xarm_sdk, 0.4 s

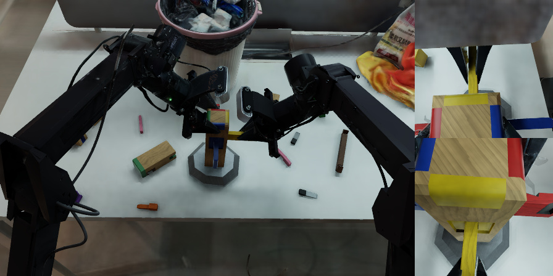R 428 -55 137, -1 70 -71, 100 1 0, 9. L 428 10 185, 1 -71 -71, -100 -2 0, 48. Camera -2 12 716, 58 2 -81, 6 -100 2
right.set_servo_cartesian([428.5, -55.1, 136.9, -179.7, -44.6, 90.3])
right.set_gripper_position(91)
left.set_servo_cartesian([428.1, 10.1, 185.5, -179.9, -44.9, -89.1])
left.set_gripper_position(463)

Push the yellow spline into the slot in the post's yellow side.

right.set_servo_cartesian([428.3, -45.8, 136.8, -179.7, -45.0, 90.6])
right.set_gripper_position(0)
left.set_servo_cartesian([428.2, 10.2, 185.5, -179.9, -44.9, -89.1])
left.set_gripper_position(327)
